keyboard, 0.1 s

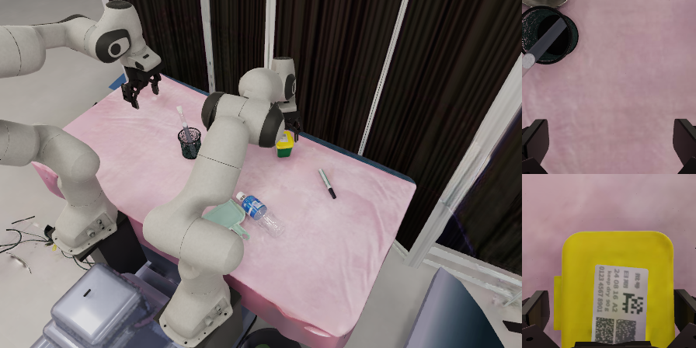R 94 1107 1118, 5 95 -31, -99 0 -16, 85. L -386 848 1057, 1 100 0, -56 0 -83, 85. Camera 1160, 0 76 65, 100 0 0

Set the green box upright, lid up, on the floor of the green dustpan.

R> x40
